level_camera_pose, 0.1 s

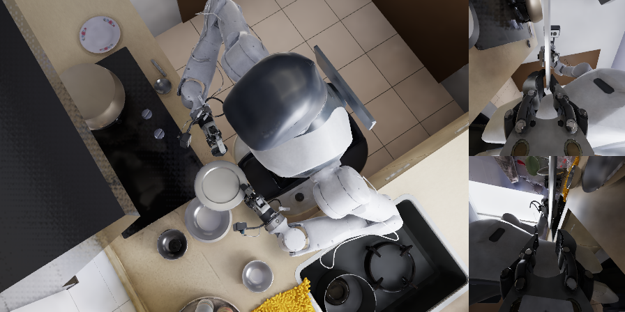R -44 1218 257, 46 0 -89, -17 98 -9, 34. L 29 1223 131, -68 -4 74, 15 -99 8, 6. Camera 1574, 0 98 20, 100 0 0
R489804314546500411483598491034 L507806283432496574515401508006

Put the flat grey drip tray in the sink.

R489805317547500411484598492035 L507806283432496574514401508000
